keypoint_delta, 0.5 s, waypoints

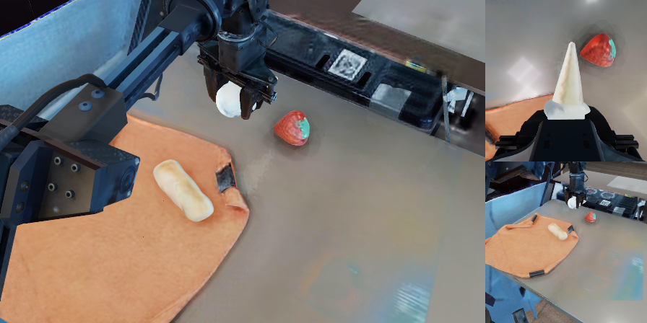R -8 490 482, -1 100 0, 78 0 -62, 35. Camera 578, 0 78 63, 100 0 0

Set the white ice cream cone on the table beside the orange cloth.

R474560518524500475472499522
